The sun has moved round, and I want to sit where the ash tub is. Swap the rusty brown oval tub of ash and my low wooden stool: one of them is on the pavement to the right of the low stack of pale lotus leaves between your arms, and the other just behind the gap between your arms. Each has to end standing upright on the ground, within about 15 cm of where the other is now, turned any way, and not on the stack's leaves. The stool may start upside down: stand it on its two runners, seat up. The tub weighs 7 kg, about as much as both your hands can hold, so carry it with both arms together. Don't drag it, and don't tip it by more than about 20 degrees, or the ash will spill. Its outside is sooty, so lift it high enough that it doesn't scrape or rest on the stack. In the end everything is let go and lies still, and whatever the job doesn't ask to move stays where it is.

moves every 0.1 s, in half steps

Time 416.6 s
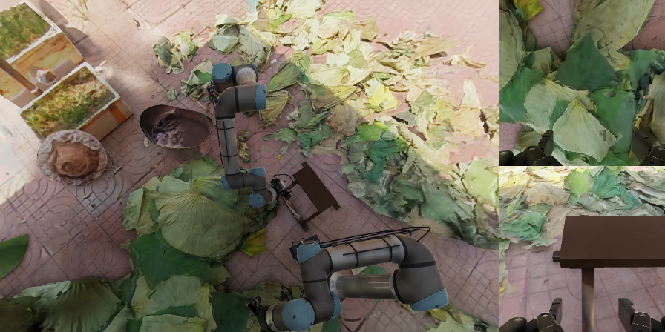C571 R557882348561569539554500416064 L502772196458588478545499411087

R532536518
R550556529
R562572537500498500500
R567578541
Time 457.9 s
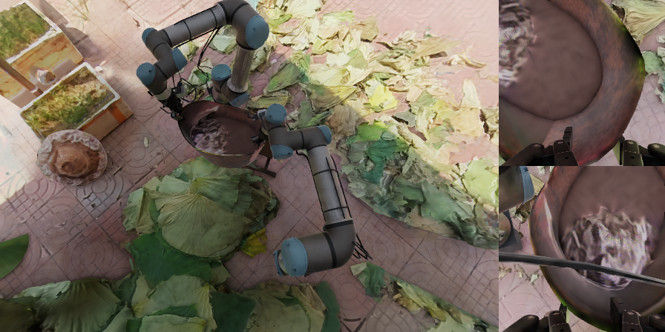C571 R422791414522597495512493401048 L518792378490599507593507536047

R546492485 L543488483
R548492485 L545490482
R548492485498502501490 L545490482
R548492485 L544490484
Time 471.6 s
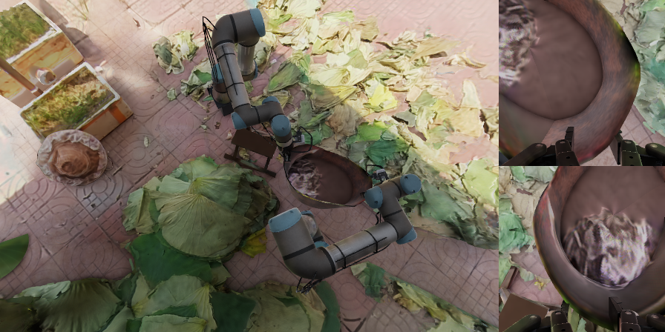C571 R550819370521598493500493400045 L641819321489599509597508525044

R515506479 L514516489
R513506479 L512516489
R511506478 L512516489
R511506478 L510518488
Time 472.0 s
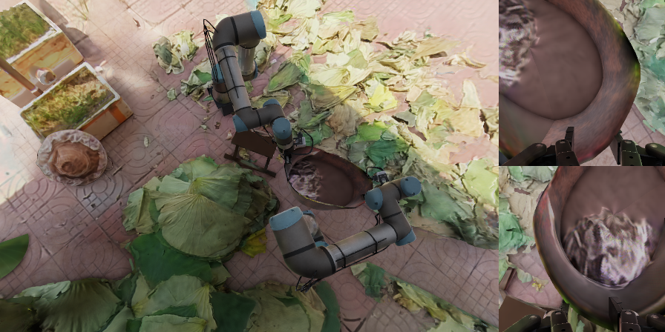C571 R551821368521598493500493400045 L642822319489599509597508525043

R509506478 L510518488
R506506479 L509518490
R506506479 L509518490
R506506479 L509518490
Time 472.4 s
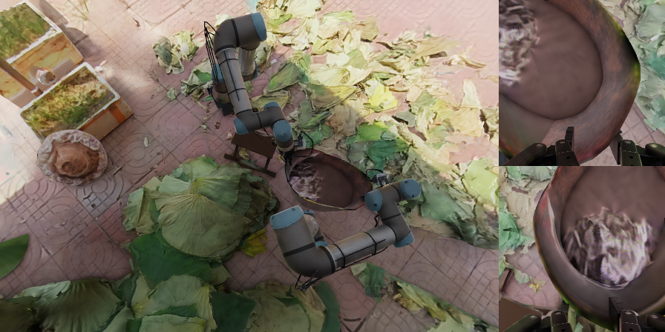C571 R552824367521598493500493400045 L643824318489599509597508525043

R504506480 L509518490
R504506480 L507518490
R504506480 L507518490
R502508480 L507518490
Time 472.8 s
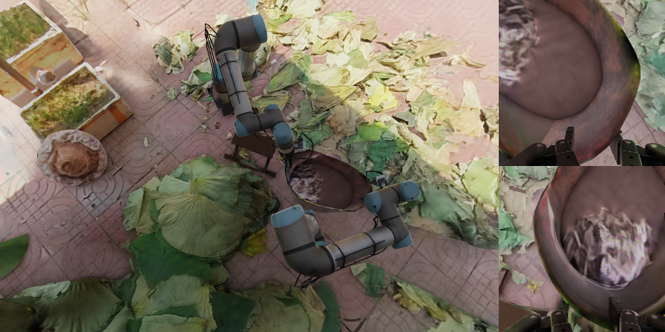C571 R552826365521597493500493400045 L643827316489599509597508525043

R502508480 L507518492
R502508480 L507518492
R502508480 L507518492
R502508480 L507518492
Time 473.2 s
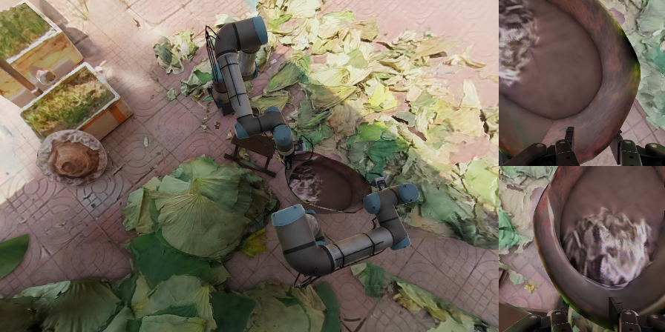C571 R553829364521597493500493400045 L644830315489599509597508525043

R502510480 L507518492
R500510479 L507518492
R500510479 L507518492
R500508479 L507518492
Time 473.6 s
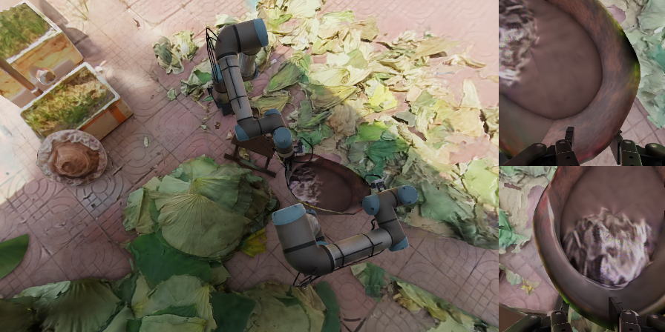C571 R553832362521597493500493400045 L644832313489599509597508525043

R500508479 L507518492
R500508479 L507518492
R500508479 L507518492
R502510480 L507518492
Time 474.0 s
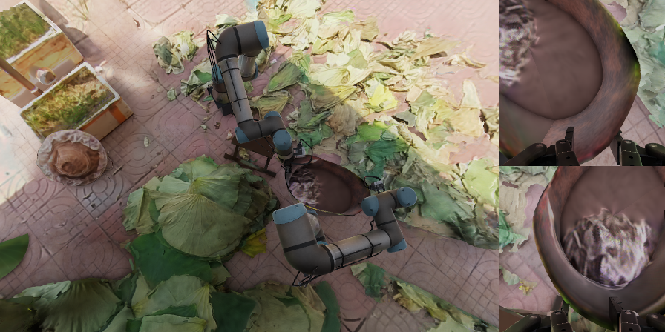C571 R553834361521597493500493400045 L644835312489599509596508525043

R502510480 L507518492
R504510478 L509518492
R502510478 L509518492503500497490
R502510480 L509518492
